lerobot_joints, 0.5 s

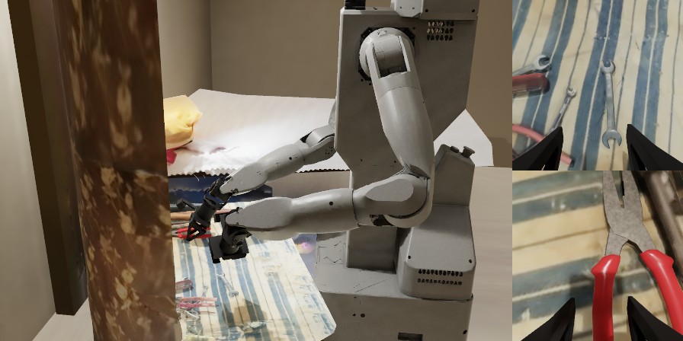R joints -22 -6 44 63 -49 -34 -35, 635 33 15, 56 7 -83, 13 -99 0, 43. L joints -15 50 -5 -96 5 16 54, 442 369 120, 29 -54 -79, -88 -47 -1, 52. Camera 143 1790 923, 13 -93 -34, -99 -14 0
{"right_j1.pos": -21.5, "right_j2.pos": -6.4, "right_j3.pos": 44.5, "right_j4.pos": 63.4, "right_j5.pos": -48.8, "right_j6.pos": -34.2, "right_j7.pos": -34.6, "right_grip.pos": 48, "left_j1.pos": -15.4, "left_j2.pos": 49.9, "left_j3.pos": -5.0, "left_j4.pos": -95.8, "left_j5.pos": 5.1, "left_j6.pos": 16.2, "left_j7.pos": 54.1, "left_grip.pos": 58}

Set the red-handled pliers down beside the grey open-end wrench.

{"right_j1.pos": -21.5, "right_j2.pos": -6.2, "right_j3.pos": 44.5, "right_j4.pos": 63.4, "right_j5.pos": -48.8, "right_j6.pos": -34.1, "right_j7.pos": -34.4, "right_grip.pos": 45, "left_j1.pos": -15.4, "left_j2.pos": 49.9, "left_j3.pos": -5.0, "left_j4.pos": -95.8, "left_j5.pos": 5.1, "left_j6.pos": 16.2, "left_j7.pos": 54.1, "left_grip.pos": 58}
